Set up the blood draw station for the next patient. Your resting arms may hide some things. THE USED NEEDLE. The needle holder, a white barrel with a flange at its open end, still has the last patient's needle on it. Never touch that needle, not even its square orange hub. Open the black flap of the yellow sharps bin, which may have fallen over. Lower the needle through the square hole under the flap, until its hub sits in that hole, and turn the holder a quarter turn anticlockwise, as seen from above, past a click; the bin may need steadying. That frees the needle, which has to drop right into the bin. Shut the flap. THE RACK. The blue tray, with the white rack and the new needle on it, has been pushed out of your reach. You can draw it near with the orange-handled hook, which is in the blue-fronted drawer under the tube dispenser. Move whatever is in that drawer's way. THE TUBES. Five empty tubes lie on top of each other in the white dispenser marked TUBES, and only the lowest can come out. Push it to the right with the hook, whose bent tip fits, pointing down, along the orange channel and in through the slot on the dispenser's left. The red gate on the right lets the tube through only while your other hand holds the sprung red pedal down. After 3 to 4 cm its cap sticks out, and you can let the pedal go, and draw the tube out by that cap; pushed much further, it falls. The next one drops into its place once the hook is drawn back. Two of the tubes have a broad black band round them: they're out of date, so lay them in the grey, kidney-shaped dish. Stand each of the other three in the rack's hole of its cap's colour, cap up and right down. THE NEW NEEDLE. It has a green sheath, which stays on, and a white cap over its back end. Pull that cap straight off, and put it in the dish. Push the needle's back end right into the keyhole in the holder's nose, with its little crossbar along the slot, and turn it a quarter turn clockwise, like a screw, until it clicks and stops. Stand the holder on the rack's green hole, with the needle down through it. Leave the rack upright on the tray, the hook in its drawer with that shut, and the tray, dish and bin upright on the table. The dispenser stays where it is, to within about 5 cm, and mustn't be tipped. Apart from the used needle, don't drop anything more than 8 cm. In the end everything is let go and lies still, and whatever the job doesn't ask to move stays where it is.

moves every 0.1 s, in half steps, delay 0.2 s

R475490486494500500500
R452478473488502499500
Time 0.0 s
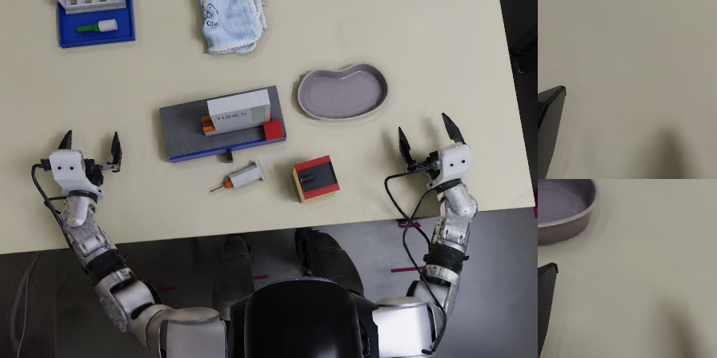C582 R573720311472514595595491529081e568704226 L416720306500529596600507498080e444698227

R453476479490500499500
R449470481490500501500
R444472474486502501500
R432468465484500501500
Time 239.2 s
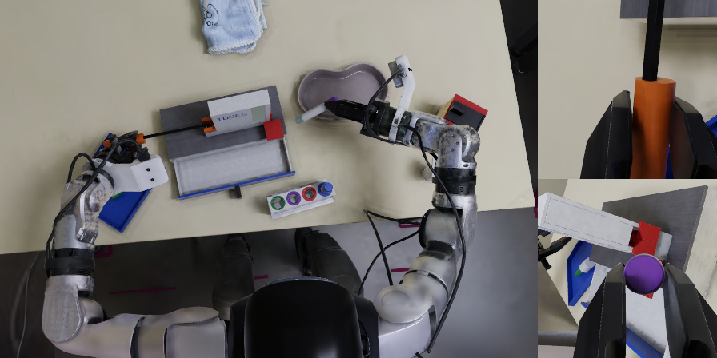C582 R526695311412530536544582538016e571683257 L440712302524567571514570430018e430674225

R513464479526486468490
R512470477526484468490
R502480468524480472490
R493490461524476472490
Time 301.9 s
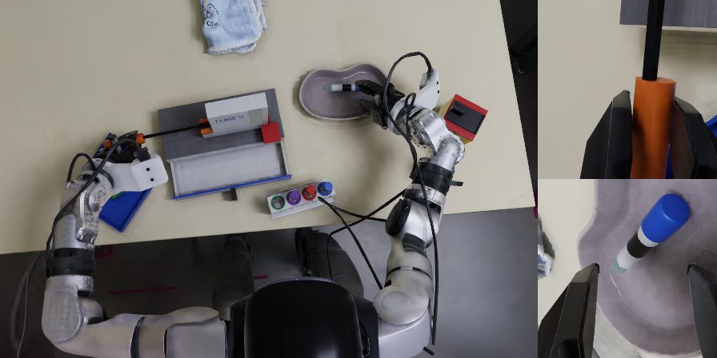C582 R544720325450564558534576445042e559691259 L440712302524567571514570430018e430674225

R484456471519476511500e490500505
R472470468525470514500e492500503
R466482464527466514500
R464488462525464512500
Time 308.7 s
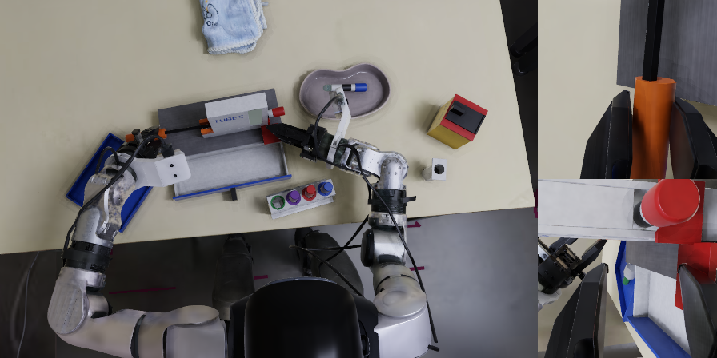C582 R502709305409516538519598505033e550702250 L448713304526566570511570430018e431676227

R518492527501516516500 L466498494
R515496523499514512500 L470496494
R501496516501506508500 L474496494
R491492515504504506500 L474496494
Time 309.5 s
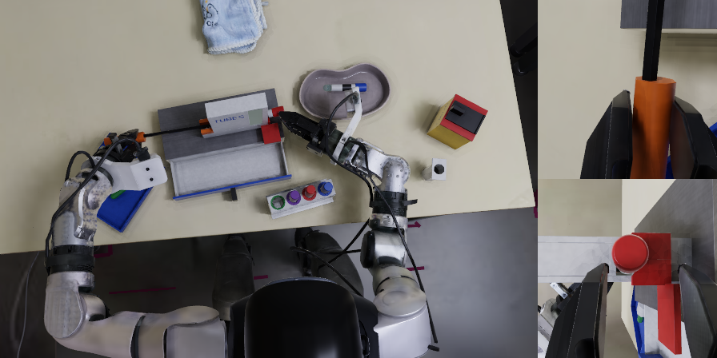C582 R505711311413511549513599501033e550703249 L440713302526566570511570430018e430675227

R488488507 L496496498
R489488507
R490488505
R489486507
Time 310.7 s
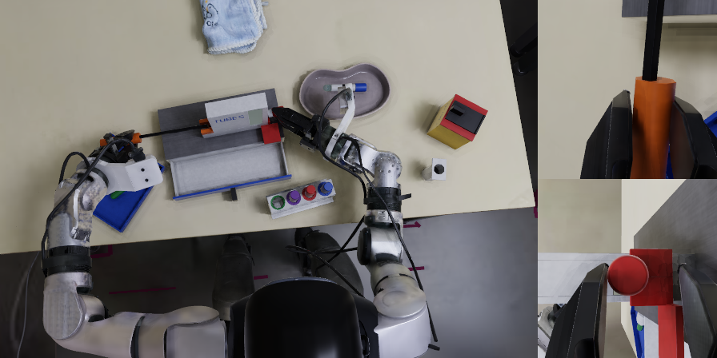C582 R502711312414511549513599500033e549702251 L438712302526566570512570430018e430674226

R496484502
R496488502
R496490500
R496492500
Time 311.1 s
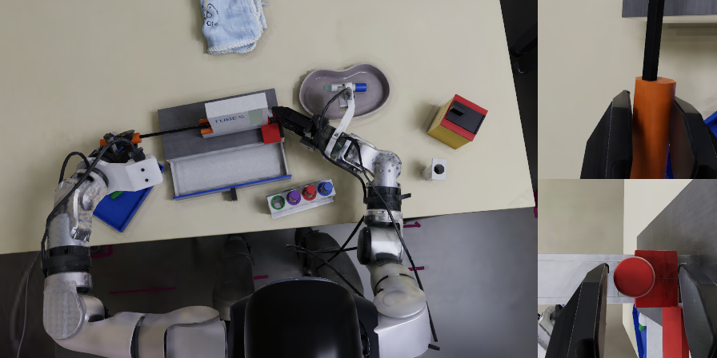C582 R502711312414510549512599501033e548702251 L438712302526566570512570430018e430674226

R496492500
R496492500
R498492500
R498492500
R496492500
R496492500
R498492500
R498492500
R496492500
R496492500
R496492500
R496492500
R498492500
R498492500
R498494500
R498494500
R498496500
R498496500
R498496500500498500468
R500496500500498500468
R500498498500500500483
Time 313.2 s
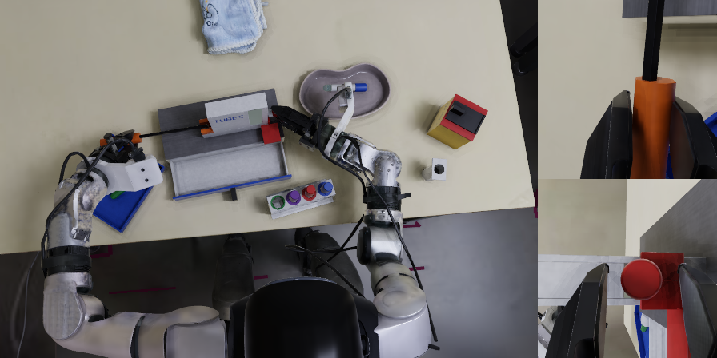C582 R501710313413509549512599502025e548702251 L439712302526566570512570430018e430674226

R500498500500500502485
R500498500500500502485
R500498498500500502485
hold
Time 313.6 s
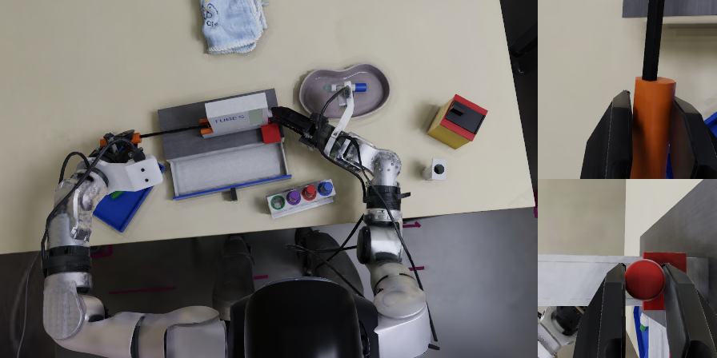C582 R501710313413509549512599502016e548701251 L439712302526566570512570430018e430674226

hold
hold
hold
R518498503498500504490
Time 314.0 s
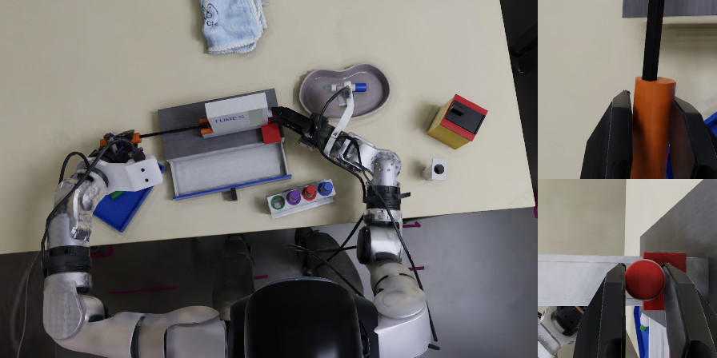C582 R501710313413510549512599502016e549701252 L439712302526566570512570430018e430674226

R534498506498500506490
R548498509497500508490
R547500511497500508490
R542500509497500508490
R526502506
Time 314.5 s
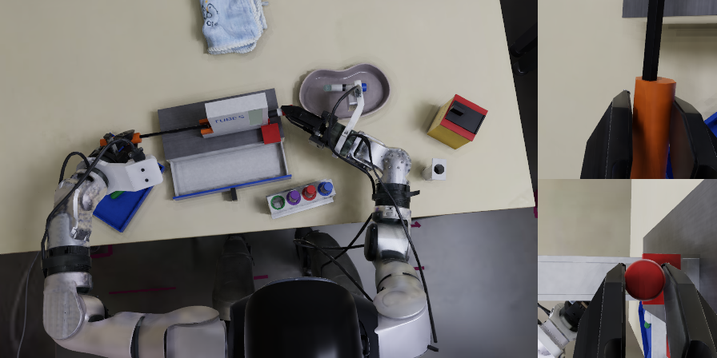C582 R508709314413507548508600501016e552700253 L439712302526566570512570430018e430674226

R522502505
R522502505500500502490
R524502506
R522502505
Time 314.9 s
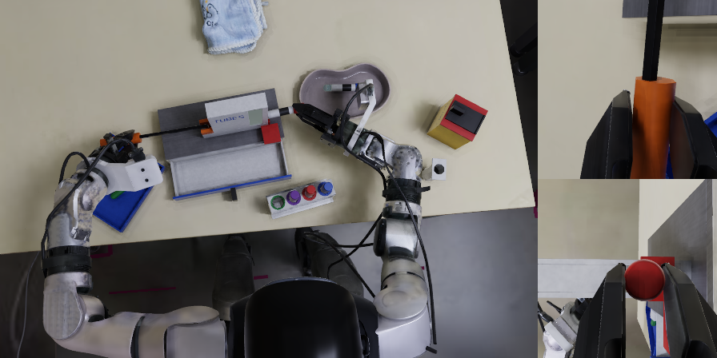C582 R512709314413504548505600501016e555698254 L439712302526566570512570430018e430674226

R522500505500500502490
R522502505
R520506505
R514504505
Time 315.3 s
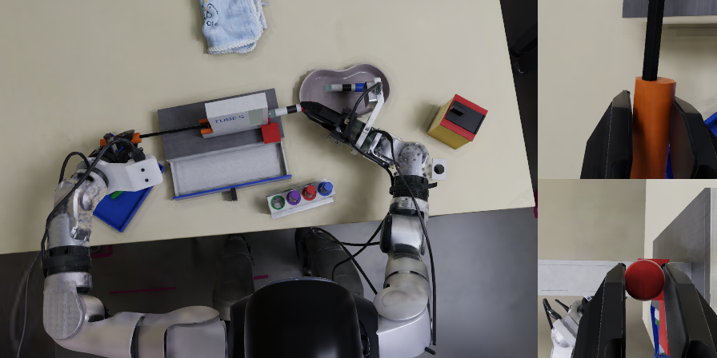C582 R515709315412502548503600501016e557696256 L439712302526566570512570430018e430674226

R510502505
R508502503
R506502504
R506500504
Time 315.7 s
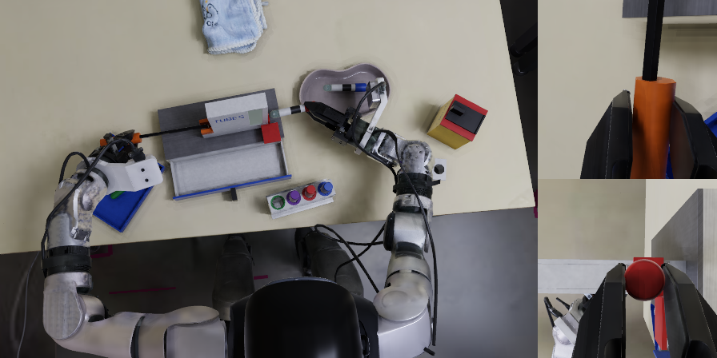C582 R516709315412502548502600500016e558695256 L439712302526566570512570430018e430674226

R506502504
R506500504
R508500505
R508500505
R506500504
R506500504
R506500504
R506500504
R506500504
R506500504
R506500504
R506500504
R506500504
R506500504
R506500504
R506500504
R506500504
R504500502
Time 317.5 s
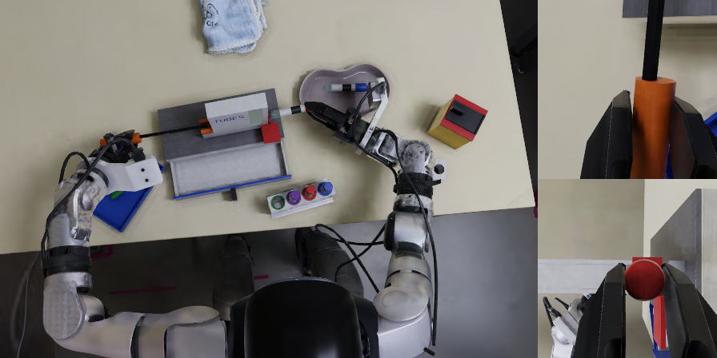C582 R516709315412502548503600500016e558695256 L439712302526566570512570430018e430674226

hold
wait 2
R525500512497506492490 L493476491498502500490
R551502521491510481490 L483452481496502498490
R568500529488512475490 L488438469488502495490
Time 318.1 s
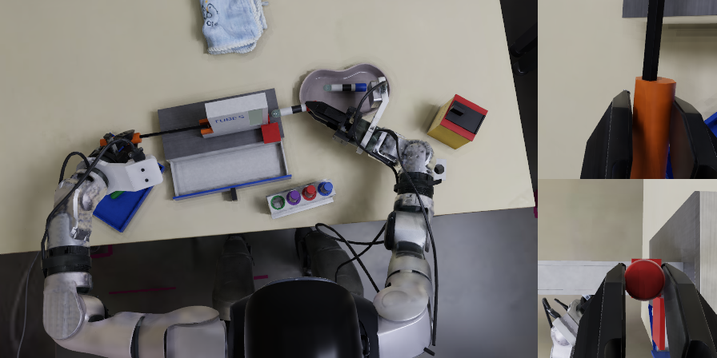C582 R518710316413505549506600500016e560693257 L438711302525567570512570429018e430672226

R572500529486512475490 L496438466484502493490
R555504520487510481490 L501450478488500493490
R545512515485510477490 L504456474481498491490
R543516515484512471490 L506456466471498490490
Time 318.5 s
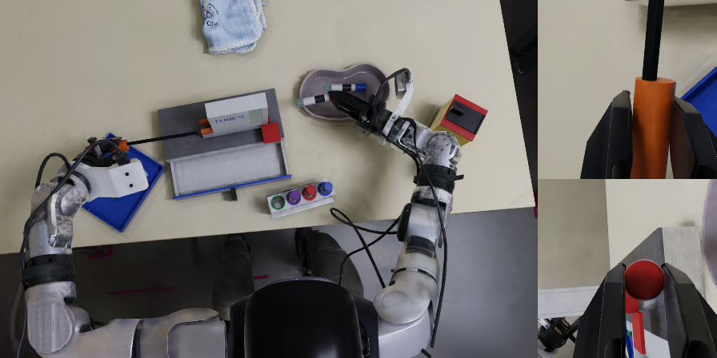C582 R530709321419521554521598493016e563689259 L435702295527573563511563423018e429664223

R543512517484514467490 L518468463462498492490
R535508516486516467490 L534484468461498489490
R525504514488514471490 L553514479462498492490
R521506511490512475490 L561538484462496494490
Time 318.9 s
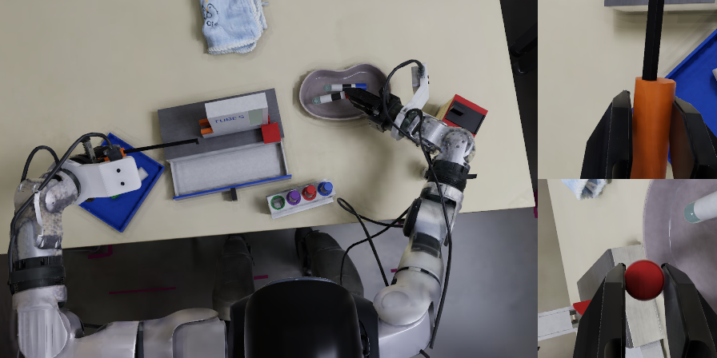C582 R537714323430544556540590480016e565687260 L439695290531582548513547412018e429659224

R520508507491510481490 L555548486468496496490
R512510507497506488490 L551550487468496500490
R506510506499504492490 L557550492470496500490
R506516504499504492490 L559548494470496500490
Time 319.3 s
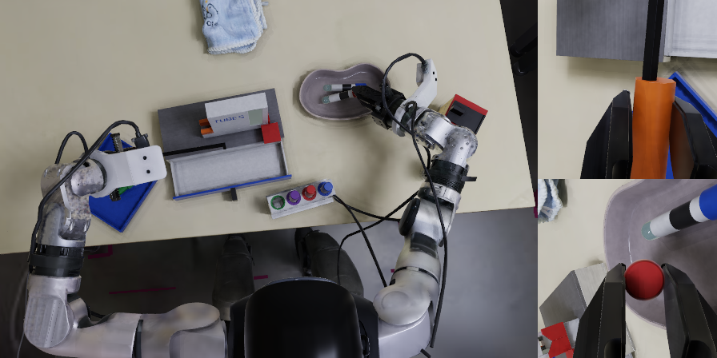C582 R540715324439555557549583472016e564687260 L451700289535588532515529405018e430663229

R504524502498502494490 L555552492470496500490
R500528500 L557552492470496500490
R502530498 L555546494472498500490
R504518500 L546546495476498500490
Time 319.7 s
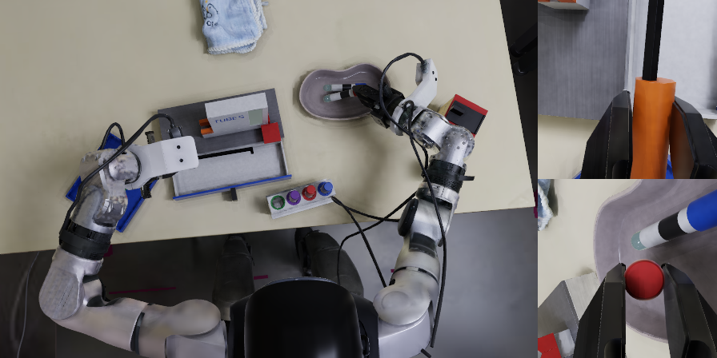C582 R541718325441557558551581472016e563688260 L461707288538591519516514402018e432669236

R504512498 L538546497480498501490
R504504500 L524536500488498503490
R504504500 L510530503494498504490e507502512
R504504500 L502532504e504502506
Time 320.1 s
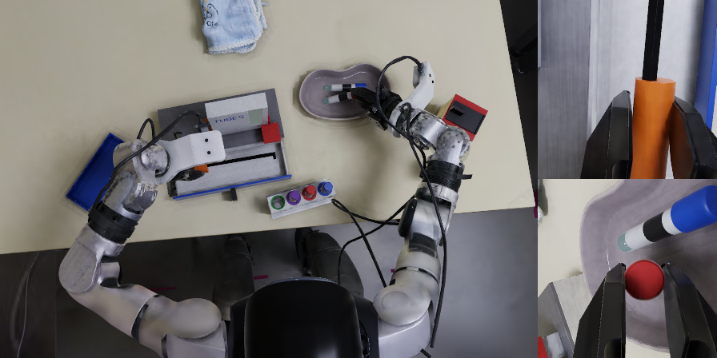C582 R540720325441557557551581472016e563688260 L471715287539592505516499401018e435674243

R504504500 L502524500
R504504500 L504522500
R504504500 L504522500
R504504500 L504524502
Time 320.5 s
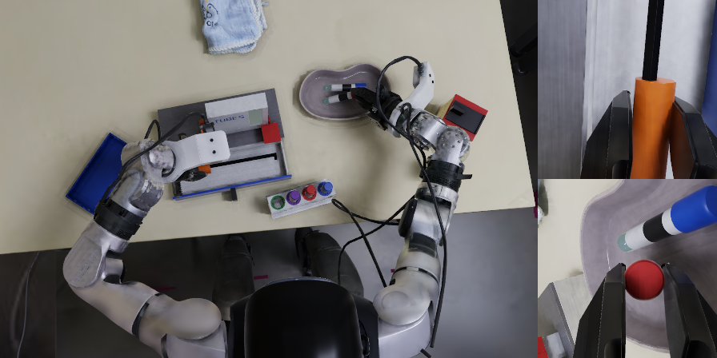C582 R540720325441557558551581472016e563688260 L470719287537593506517499402018e436675244

R504504500 L502516502
R504504498 L502514502
R504504498 L502516502
R504504498 L502518502
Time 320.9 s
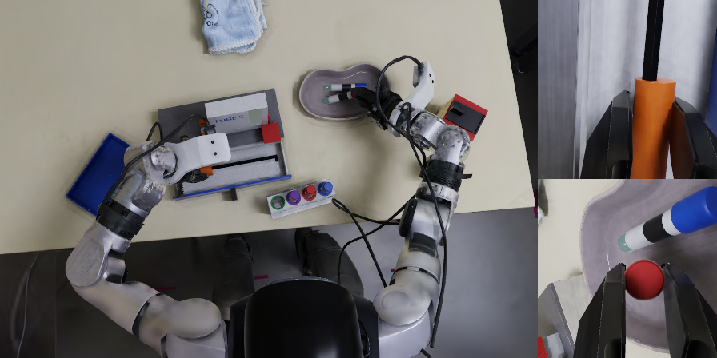C582 R540720325441557557551581472016e563687260 L471722287538592505517498402018e437676243

R504504498 L502520502
R504504498 L502514502
R502504498 L502508502
R502504498 L502504502
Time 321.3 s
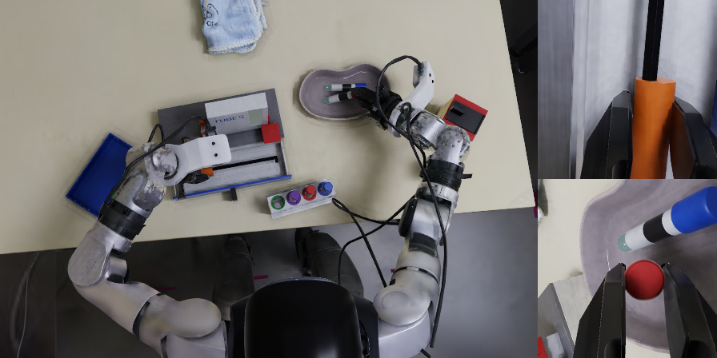C582 R541720325441557558551581472016e563687260 L471725287538592505518498402018e437677243

R502504498 L502504502
R502504498 L502504502
R502504498 L502504500
R502504498 L502504500
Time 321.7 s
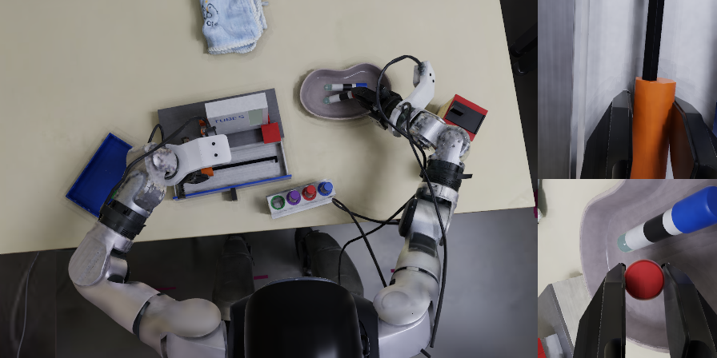C582 R541720325442557558552581472016e563687260 L471725287538592505518498402018e437678243

R500504498 L502504500
R500504498
R502504498 L504502502
R502504498
R500504498
R500504498
R500504498
R500504498
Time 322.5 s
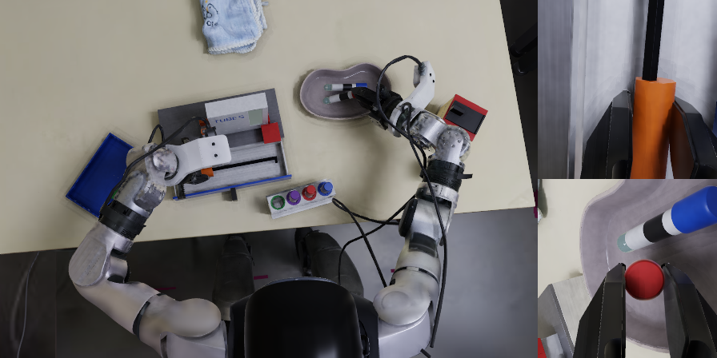C582 R541720325442557558551581472016e563687260 L471725287538592505518498402018e437678243

R500504498
R500504498
hold
R500504498
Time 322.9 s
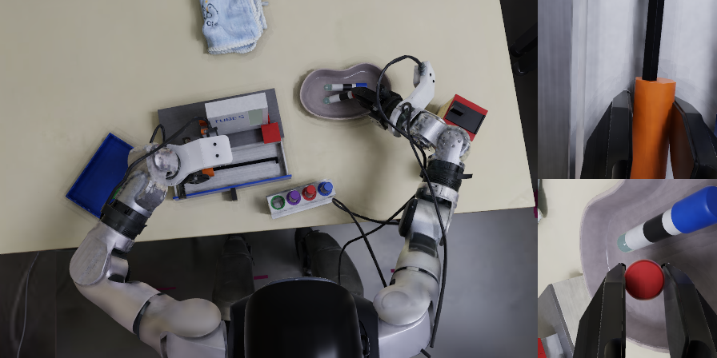C582 R541720325442557558551581472016e563687260 L471726287538592505517499401018e437678244

R500504498
R500504498
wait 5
R500502498498500500527 L500500500500500500514
R500502498498500500527 L498500500500500500513
R498496502502500504520 L500500500500500500510
R496496502
hold
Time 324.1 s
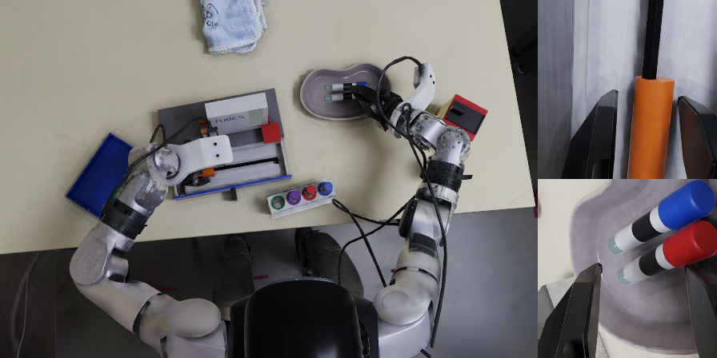C582 R541721325442558557552580471041e564688260 L471726287538592505517499401029e437678244

hold
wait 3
R507490492 L498476498500498500500
R515484483 L498450496500496498500
R522466477 L501444490502486494500
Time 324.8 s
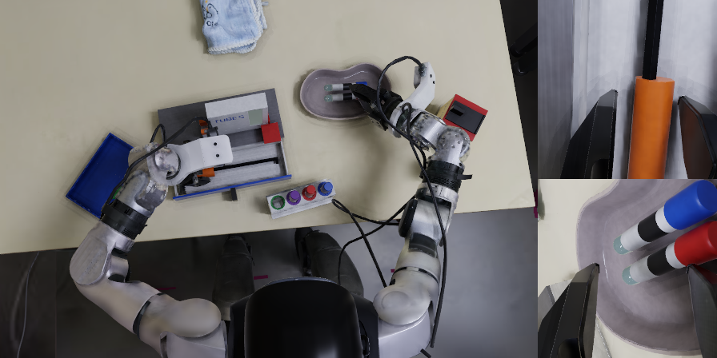C582 R541721324442558558551581470041e564688259 L471725287537593505517499401029e437677243

R526452478504498500500 L503452484503476490500
R519432485508492499500 L504474476505468486500
R511422491512486495500 L504486472505462484500
R505428492515478487500 L504492474507458484500
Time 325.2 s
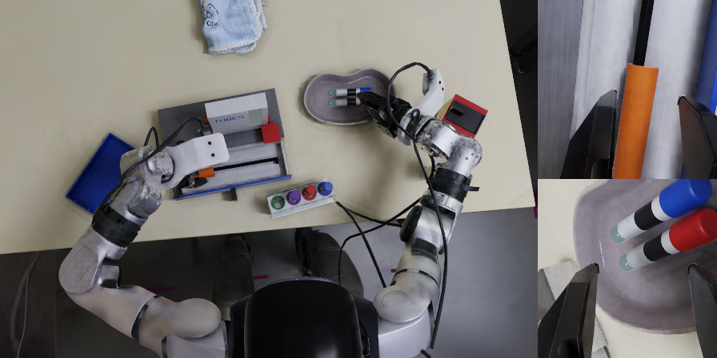C582 R545717319443560555553579469042e565689257 L470717285539591512529500404029e434675239

R501436492517470483500 L503488478509458485500
R501446490516466477500 L501490478509458485500
R499458486514464475500 L499488478509458485500
R497464484512464475500 L499488478509458485500
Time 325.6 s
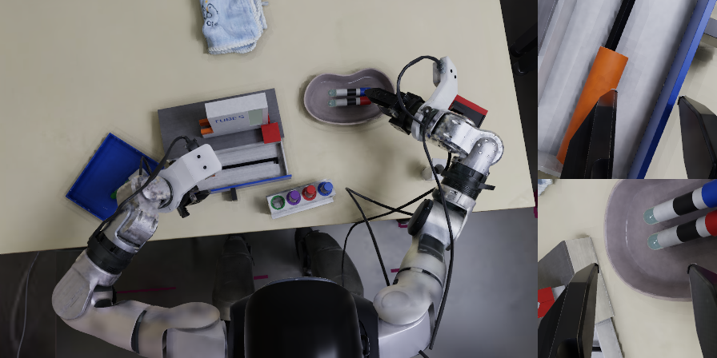C582 R547706318441562551565575485042e568684259 L471718279542587525552499415029e432678231

R499464484512464475500 L499490478509458487500
R499462486512462475500 L498492476509458487500
R497464486512462473500 L496494472507460486500e516534445
R501468486512464473500 L494506474505464490500e514520445
